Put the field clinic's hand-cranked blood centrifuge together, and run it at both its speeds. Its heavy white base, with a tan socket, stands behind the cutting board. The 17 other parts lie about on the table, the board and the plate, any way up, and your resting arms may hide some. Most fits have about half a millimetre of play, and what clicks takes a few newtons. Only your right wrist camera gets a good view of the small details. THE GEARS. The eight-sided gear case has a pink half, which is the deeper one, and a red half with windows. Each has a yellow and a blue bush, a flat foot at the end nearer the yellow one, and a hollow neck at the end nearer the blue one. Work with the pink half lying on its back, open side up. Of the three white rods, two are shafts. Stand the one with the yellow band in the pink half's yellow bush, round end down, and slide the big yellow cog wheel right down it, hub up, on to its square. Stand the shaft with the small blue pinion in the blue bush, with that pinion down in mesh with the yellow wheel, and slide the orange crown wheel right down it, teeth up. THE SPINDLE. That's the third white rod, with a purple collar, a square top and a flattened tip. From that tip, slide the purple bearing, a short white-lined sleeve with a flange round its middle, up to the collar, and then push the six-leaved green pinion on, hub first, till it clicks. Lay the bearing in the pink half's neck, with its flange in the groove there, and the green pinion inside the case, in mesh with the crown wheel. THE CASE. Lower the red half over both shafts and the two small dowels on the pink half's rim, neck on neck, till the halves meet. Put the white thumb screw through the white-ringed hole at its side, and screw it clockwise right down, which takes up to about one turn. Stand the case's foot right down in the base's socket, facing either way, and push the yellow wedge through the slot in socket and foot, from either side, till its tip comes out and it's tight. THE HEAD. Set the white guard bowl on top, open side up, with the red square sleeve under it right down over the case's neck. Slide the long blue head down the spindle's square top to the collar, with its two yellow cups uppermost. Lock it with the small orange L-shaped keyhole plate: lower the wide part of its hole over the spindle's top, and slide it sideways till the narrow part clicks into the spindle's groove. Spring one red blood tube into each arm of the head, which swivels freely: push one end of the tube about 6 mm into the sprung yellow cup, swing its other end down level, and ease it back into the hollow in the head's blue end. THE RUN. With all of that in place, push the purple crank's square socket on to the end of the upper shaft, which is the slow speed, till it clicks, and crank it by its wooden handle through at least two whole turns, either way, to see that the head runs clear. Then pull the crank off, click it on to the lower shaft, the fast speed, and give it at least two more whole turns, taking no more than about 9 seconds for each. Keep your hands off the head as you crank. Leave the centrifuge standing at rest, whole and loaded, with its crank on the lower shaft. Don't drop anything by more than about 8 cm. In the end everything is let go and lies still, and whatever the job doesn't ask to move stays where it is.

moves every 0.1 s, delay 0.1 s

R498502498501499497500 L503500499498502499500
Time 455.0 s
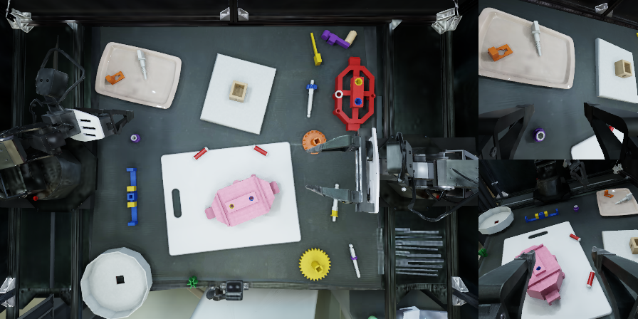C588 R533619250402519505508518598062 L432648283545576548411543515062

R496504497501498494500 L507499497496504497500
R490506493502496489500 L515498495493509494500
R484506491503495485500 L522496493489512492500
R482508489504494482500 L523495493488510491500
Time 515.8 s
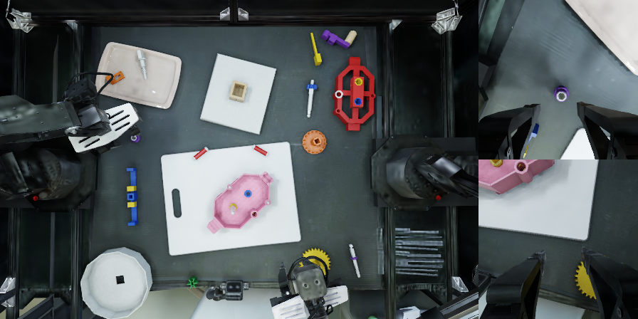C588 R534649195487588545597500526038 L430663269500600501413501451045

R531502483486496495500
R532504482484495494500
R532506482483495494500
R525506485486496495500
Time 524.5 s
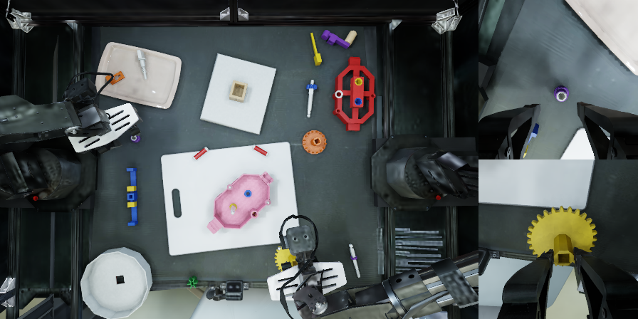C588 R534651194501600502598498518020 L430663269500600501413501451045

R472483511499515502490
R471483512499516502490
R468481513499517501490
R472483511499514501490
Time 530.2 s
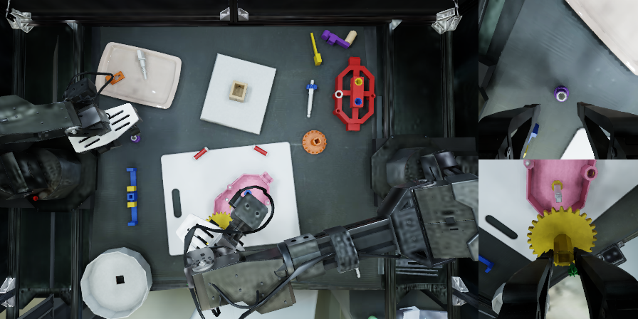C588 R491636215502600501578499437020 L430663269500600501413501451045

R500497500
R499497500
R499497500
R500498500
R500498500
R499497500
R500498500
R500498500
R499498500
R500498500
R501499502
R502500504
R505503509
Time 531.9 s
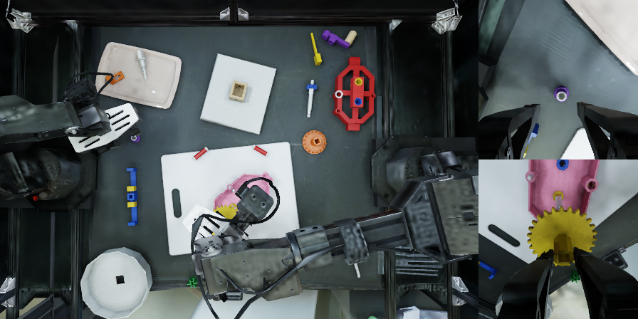C588 R494638219502600501577499436020 L430663269500600501413501451045

R509508512
R506509510500500500490
R504508506
R502509503
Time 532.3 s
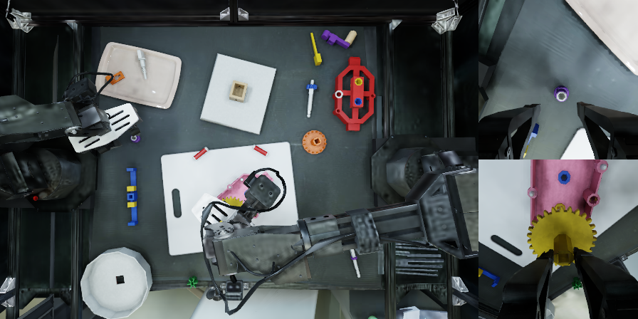C588 R497640223501600501576500435020 L430663269500600501413501451045

R501509500
R501513500
R500517500
R500524500
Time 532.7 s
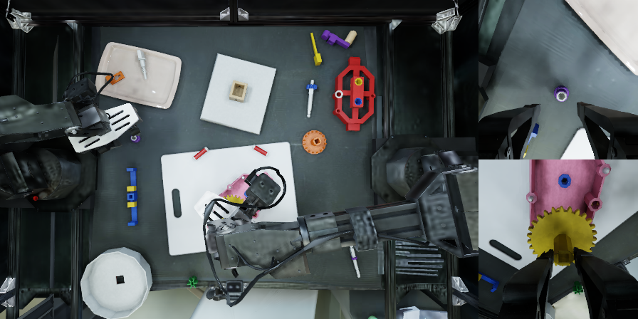C588 R497644224501600500576500435020 L430663269500600501413501451045

R500529501
R500532500
R501534500
R502530500
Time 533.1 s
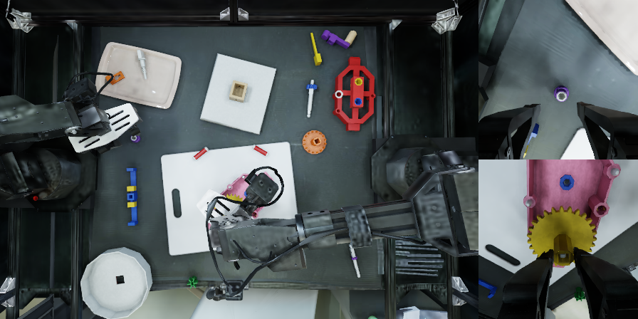C588 R497651224499600500576501435021 L430663269500600501413501451045

R502526500
R501521500
R501519501
R501518501
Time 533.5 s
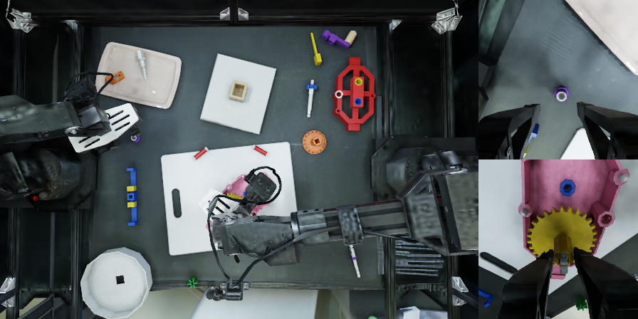C588 R497656224499600500576501435021 L430663269500600501413501451045

R502519501
R502518501
R502519501
R502518501
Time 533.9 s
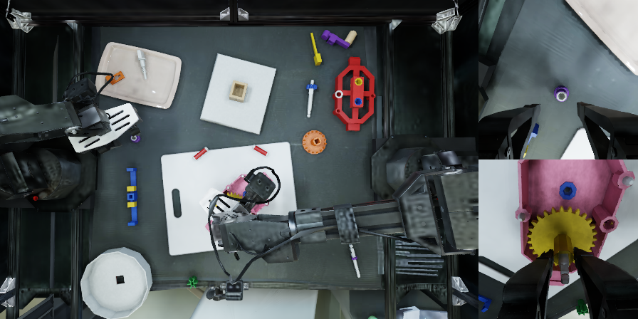C588 R497659224499600500576501435021 L430663269500600501413501451045

R502519501
R502517501
R502516501
R502513501
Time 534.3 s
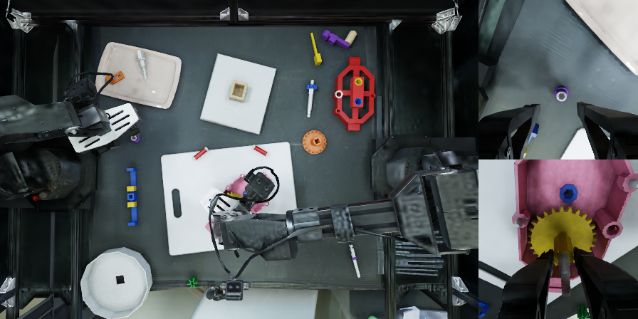C588 R497662224499600500576501435021 L430663269500600501413501451045

R502511501
R502510501
R502510501
R502510501
R502510501
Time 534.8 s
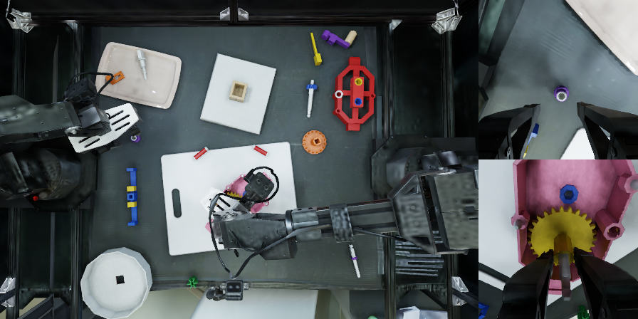C588 R497663224499600500576500435021 L430663269500600501413501451045

R501507501
R502507501
R502506500
R502507501
R501507501
R502507501
R502507501
R502507500
R502507501
R501507501
R501507500500502498490
R501505500500504499490
R500505500500508499490
R499503499500512500490
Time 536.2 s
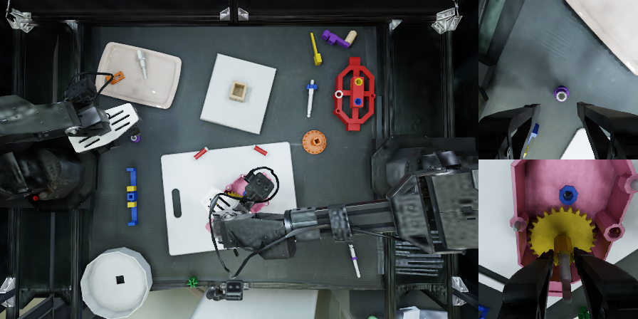C588 R497663224500600500574500433020 L430663269500600501413501451045

R499503499500509500490
R499502498500504500490
R499502498500495501490
R499502498500488501490
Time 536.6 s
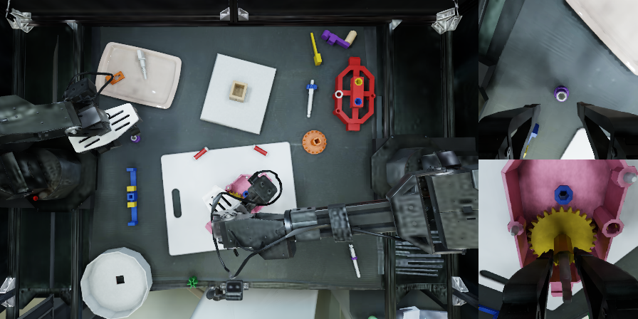C588 R497663224500600500569500427020 L430663269500600501413501451045

R499502498500484500490
R501503499499484500490
R500502499499490500490
R500504499500497500490
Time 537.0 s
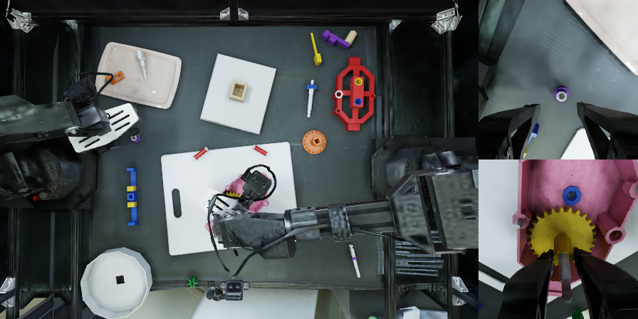C588 R497663224499600499581500442020 L430663269500600501413501451045

R500503498500505500490
R500504499500511500490
R500504499500508500490
R501505499500503499490
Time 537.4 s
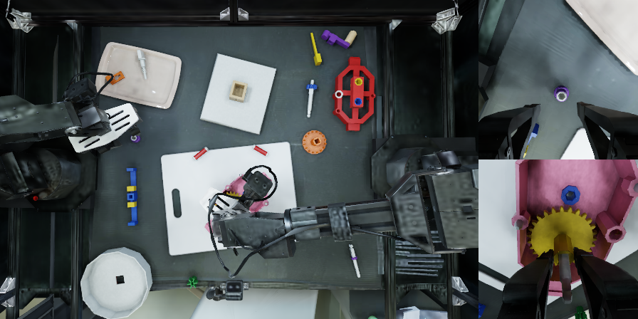C588 R496663224499600499577500436020 L430663269500600501413501451045

R501504499
R501504499
R501504498
R501504499
R501504499
R501504499
R501504499
R501504498
R501504499
R501504499
R501504499
R500504499
R500504499
R500503499500501500514
R500503500500500500512
R500494500500500500510
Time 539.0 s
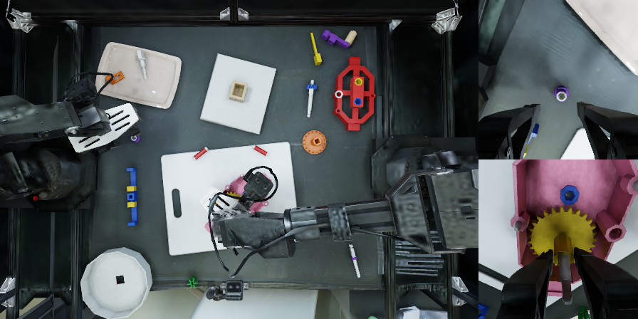C588 R496663224499600499576500435026 L430663269500600501413501451045

R500481500
R500467500
R497454499
R496448499500498503500
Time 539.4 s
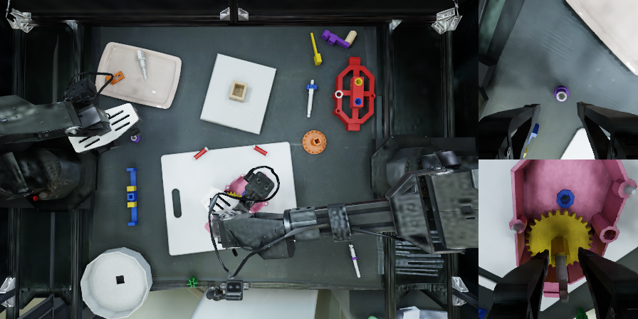C588 R498659224502600500576498435031 L430663269500600501413501451045

R496449500500497504500
R497457502500492504500
R498463502501488505500
R500472504502483505500
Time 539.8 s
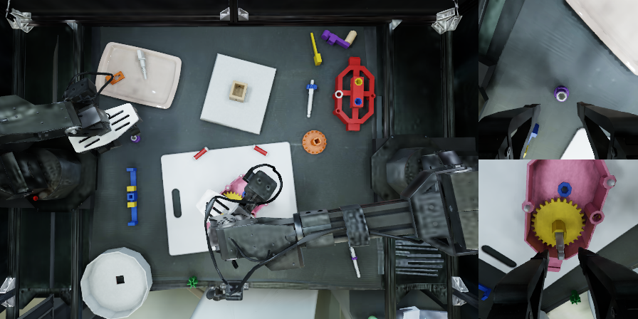C588 R498649224501600501580499440031 L430663269500600501413501451045

R501478506503480505500
R503483506504479505500
R505487507504479504500
R507488508504478503500
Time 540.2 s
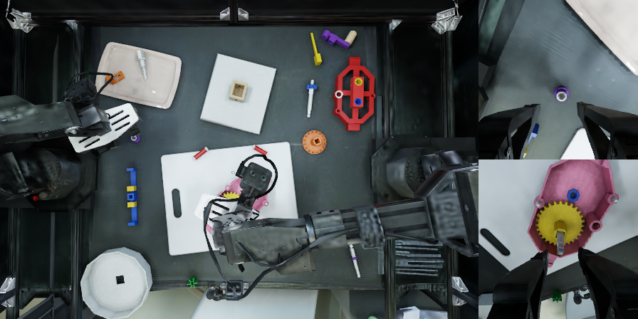C588 R499644227498600505593504464031 L430663269500600501413501451045

R508490508504478502500
R508490510505478502500
R508490511505478502500
R509490512505478502500
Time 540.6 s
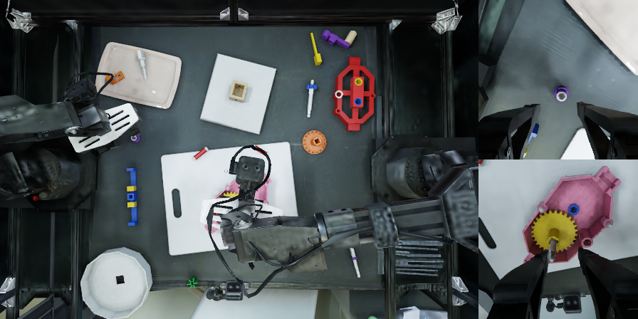C588 R501644230496600509599505488031 L430663269500600501413501451045

R509490513505479502500
R510491514505479501500
R510492515505479500500
R511493516505479500500
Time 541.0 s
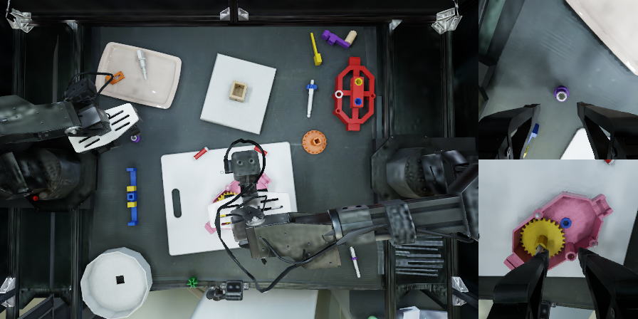C588 R505643234494599513599504516031 L430663269500600501413501451045

R511493517506479500500
R512494517506479500500
R512494518506479499500
R513494518505479498500
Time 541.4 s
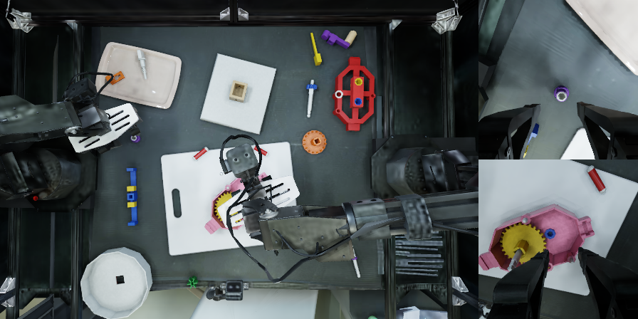C588 R509644239493598518591499542031 L430663269500600501413501451045

R514496519506479498500
R514496519506479498500
R514496519505480497500
R514497520505480497500
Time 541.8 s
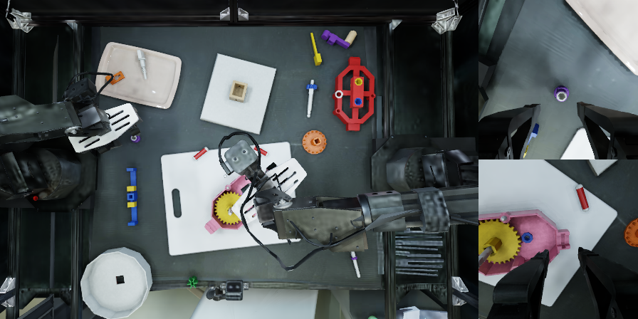C588 R515644245493597523576491564031 L430663269500600501413501451045

R514498520505480496500
R514498521506480496500
R515498520506480496500
R515499520505480495500
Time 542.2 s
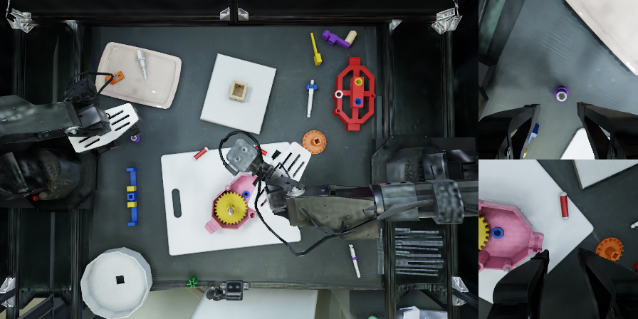C588 R520645252494596527556481581031 L430663269500600501413501451045

R515499521505480495500
R515500520505480495500
R515501520505480494500
R515502519505480493500
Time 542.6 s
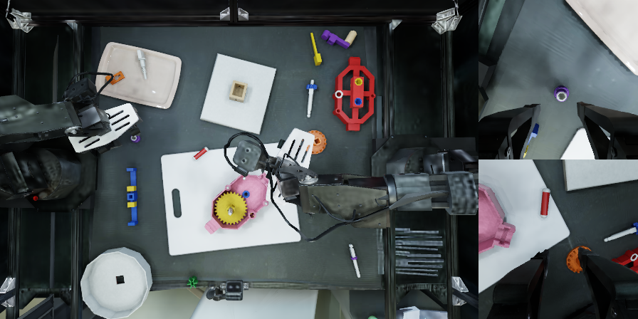C588 R526647259494595531531472591031 L430663269500600501413501451045

R515502520505480493500
R515502520505481493500
R515502520504481493500
R514503519504481492500
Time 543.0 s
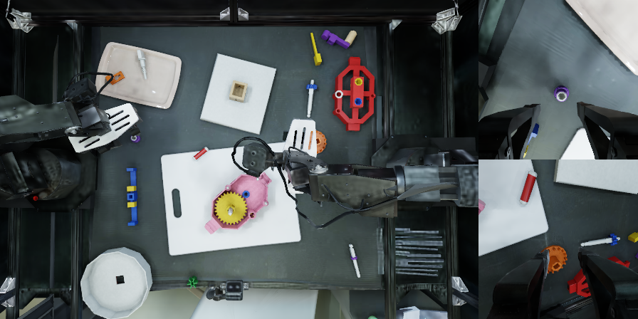C588 R532648266496593535504465593031 L430663269500600501413501451045

R515503519504481492500
R514503518504481492500
R514504517503481491500
R513504517503481491500
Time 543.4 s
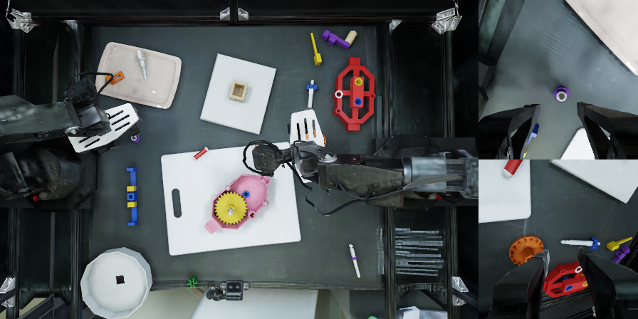C588 R537650272498592539477461589031 L430663269500600501413501451045

R513504516503481491500
R512504515503481491500
R512504515502481490500
R512505514502482490500
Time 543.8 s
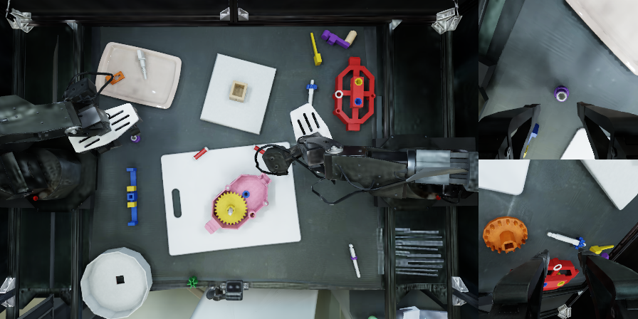C588 R542652278500591542451463579031 L430663269500600501413501451045

R511505514502482490500
R510505513502481490500
R510505512502481490500
R510505511502482489500
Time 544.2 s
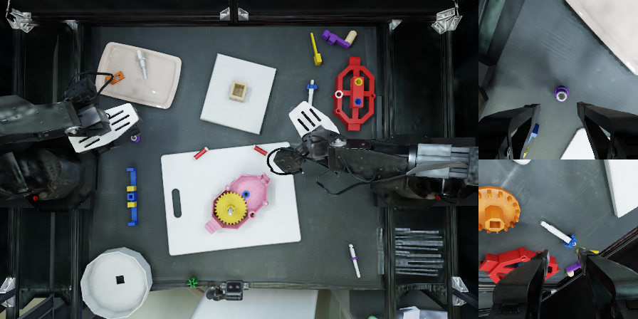C588 R546655282502590544429470563031 L430663269500600501413501451045

R509505510501482489500
R508505510501481489500
R508506509501481489500
R507506508501481489500
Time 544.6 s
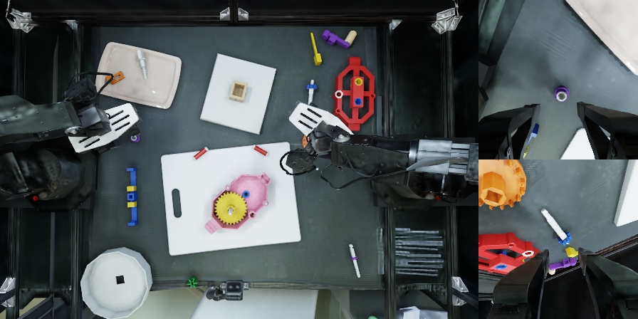C588 R549656286503588547412480544031 L430663269500600501413501451045

R507506507500481489500
R507507507500482489500
R507508507500483489500
R505509506501487492500
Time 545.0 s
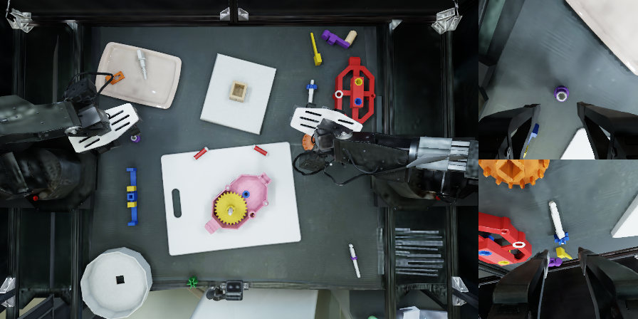C588 R551658289503588548403492522031 L430663269500600501413501451045

R503510505500492494500
R503511503500494495500
R503509502500497497500
R503509502
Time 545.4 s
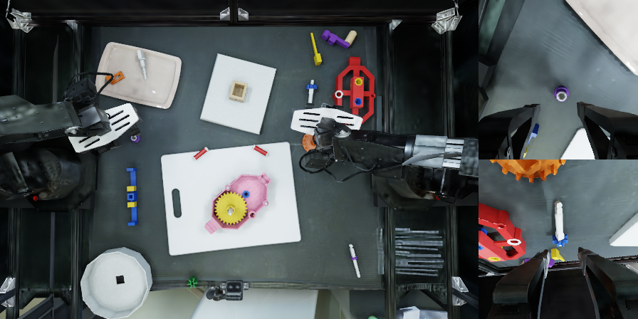C588 R551660290504587549401498511031 L430663269500600501413501451045

R502509503
R502510503
R503508502
R503505501
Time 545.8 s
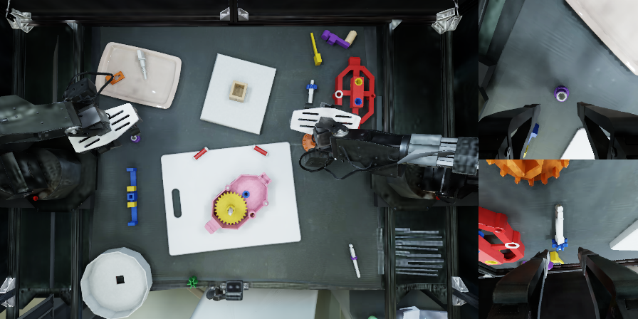C588 R551662291504587549401498510031 L430663269500600501413501451045

R503503500
R503503500
R503503500
R502503499
R502503499
R503503500
R503503500
R503503500
R502503499
R502503499
R502502500
R501502500
R501502500
R501502500
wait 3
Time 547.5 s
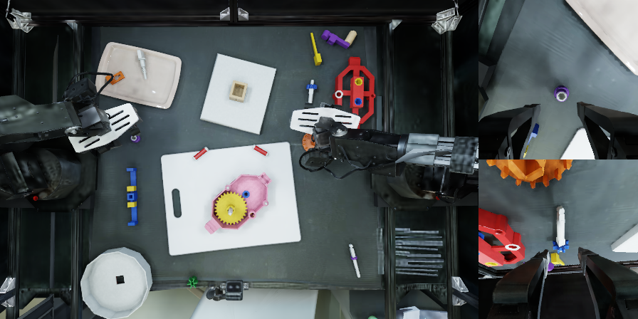C588 R552663291504587549401499510031 L430663269500600501413501451045

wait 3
R501503501
R501506502
R501512505500499499500
R500516506
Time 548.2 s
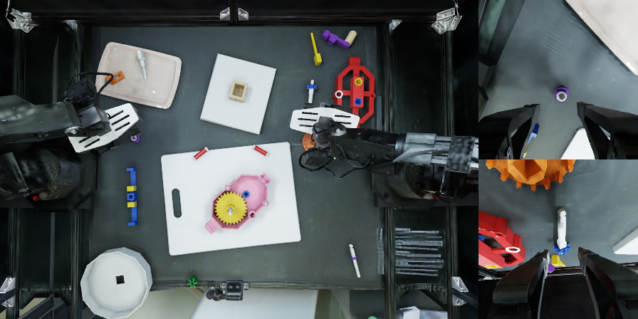C588 R552665292505587549401499510031 L430663269500600501413501451045

R500513505
R500511505
R500510504
R500509504
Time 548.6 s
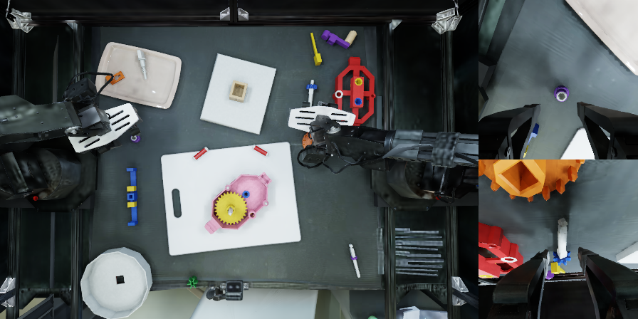C588 R552670294505587549401500510031 L430663269500600501413501451045

R500506503
R501506502
R501506502
R501506503
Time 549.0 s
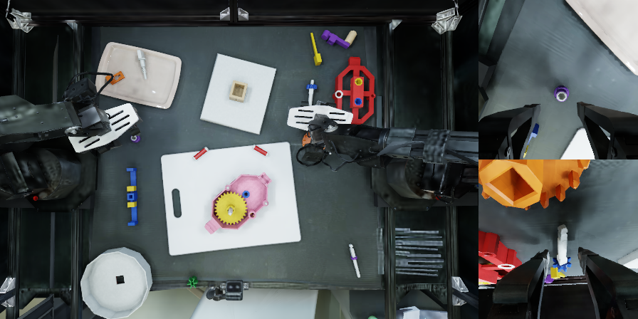C588 R552672295505587549400500510031 L430663269500600501413501451045

R500506503
R500505503
R500504501
hold
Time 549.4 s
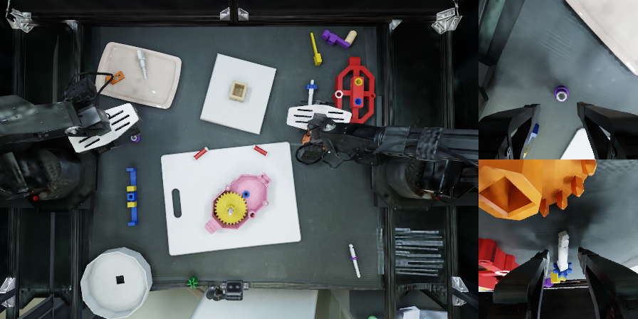C588 R552674296505587549400500510031 L430663269500600501413501451045

R500500500500499500469
R500500500500499501469
R501500500500499500482
R501499499500500500491
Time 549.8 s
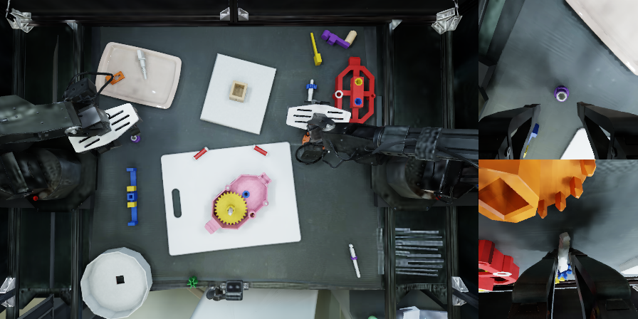C588 R552674296504587549400500509010 L430663269500600501413501451045

R500499499500500500491
R501499500500500500491
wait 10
R499494501
R499488500
R498476499499500501491
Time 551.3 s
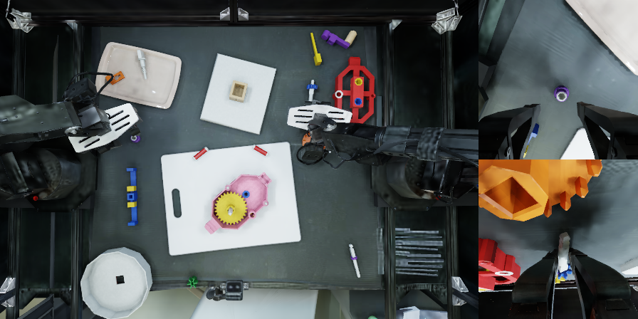C588 R553674296505587549400500509010 L430663269500600501413501451045

R496467499498500501491
R492466497493500501491
R489469494488500502491
R484475488483500502491
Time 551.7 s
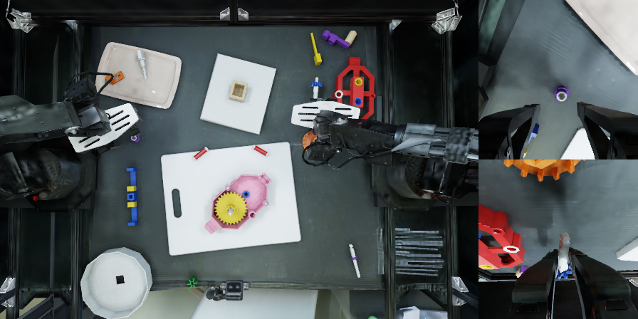C588 R553665294506590544400503506010 L430663269500600501413501451045

R481479482480500502491
R477479477478499502491
R474479473477499502491
R471478471478500502491
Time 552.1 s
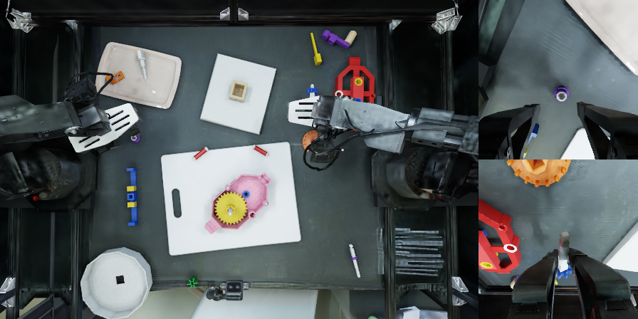C588 R549658288506598521400505503010 L430663269500600501413501451045

R470480469478499501491
R478487478485499500491
R478487477486499501491
R476486473484499500491
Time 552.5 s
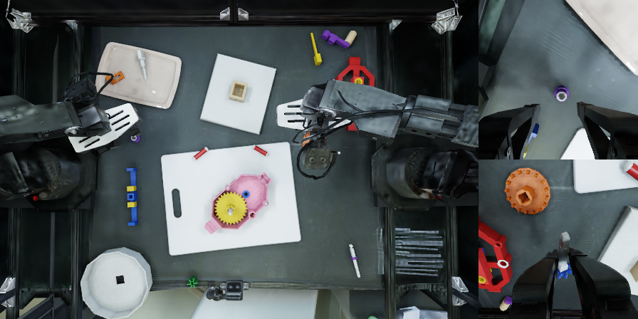C588 R542653278506600498400506500010 L430663269500600501413501451045

R477487476486499501491
R475487473485498501491
R473487469483498500491
R474487471485498500491
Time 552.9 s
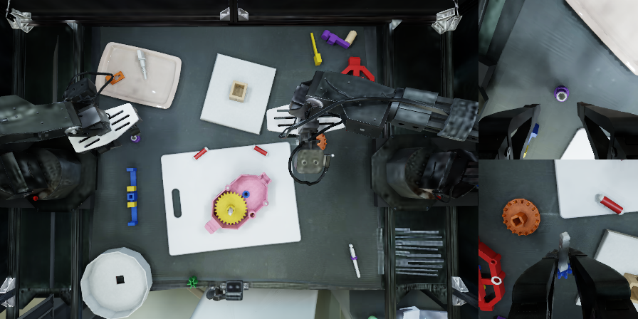C588 R536649270507598480400507499010 L430663269500600501413501451045

R474487469485497501491
R472487467483497501491
R475488470485497501491
R474488468484497501491
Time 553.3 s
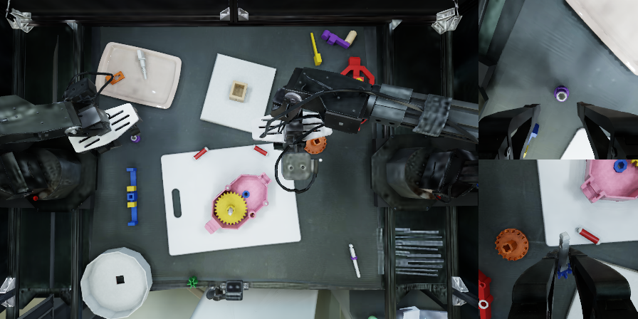C588 R528646260508592462400507496010 L430663269500600501413501451045

R472487465483497501491
R476489471485497501491
R476490469483497501491
R473488466481497501491
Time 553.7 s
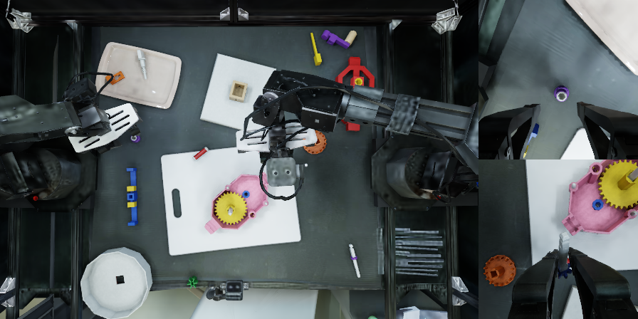C588 R521643251510583446401507492010 L430663269500600501413501451045

R480491474486497501491
R480491473484497501491
R478490471481497501491
R477492470478497501491
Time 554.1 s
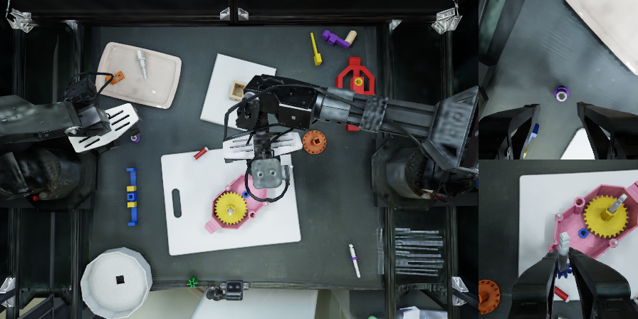C588 R515642242512571431401506489010 L430663269500600501413501451045

R478492471478496501491
R484493479484497502491
R488495483486497502491
R488496484485498501491
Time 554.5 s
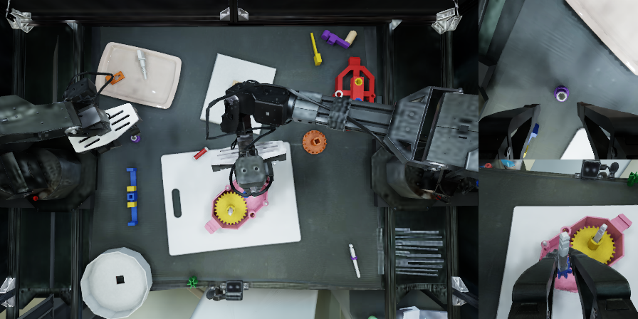C588 R510642235515554417401504485010 L430663269500600501413501451045

R490497486487498501492
R491498489489498502492
R494499492494498502491
R495500494497499502492
